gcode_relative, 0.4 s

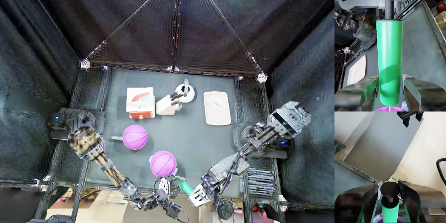R -330 -142 205, -47 17 -87, -49 77 41, 24. L -263 -78 156, 41 -78 -47, -68 7 -73, 24. Camera -296 0 1042, 39 1 -92, 8 -100 2

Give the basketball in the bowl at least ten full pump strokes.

T1 G91 G1 X-14.9 Y-16.5 Z12.3 A-0.1 B0.0 C-0.1 S0.0
T2 G91 G1 X0.0 Y0.0 Z0.0 A0.0 B0.1 C-0.3 S0.0
